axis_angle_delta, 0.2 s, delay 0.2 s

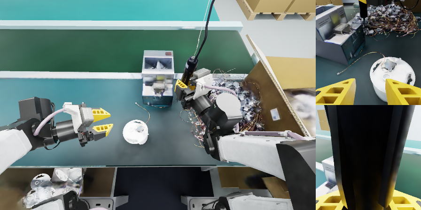R 384 -107 175, 89 45 0, 45 -89 1, 26. L 251 141 137, 40 -87 -29, -92 -39 -10, 31. Camera 62 -17 555, 51 -1 -86, 0 -100 1

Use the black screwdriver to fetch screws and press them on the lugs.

right position: -0.6 -0.2 -2.3; rotation: -0.17 0.99 0.01 3.9; gripper: 0.0
left position: -0.2 1.4 0.8; rotation: 0.24 -0.97 -0.10 2.8; gripper: 3.2
